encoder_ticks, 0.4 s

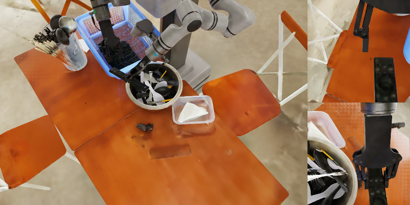R joints 85 108 -102 -72 -121 -72 134, 393 200 271, 27 64 -72, 84 22 50, 64. L joints -8 -71 77 112 104 75 -126, 396 292 226, 58 -29 -76, -81 -27 -52, 34. Camera 629 697 916, -30 -33 -89, -75 66 0
3011,3279,882,1226,667,1231,3571,64,1962,1242,2919,3320,3232,2903,613,34

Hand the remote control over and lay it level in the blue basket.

3041,3322,867,1328,656,1295,3530,66,1962,1242,2919,3320,3232,2903,613,0
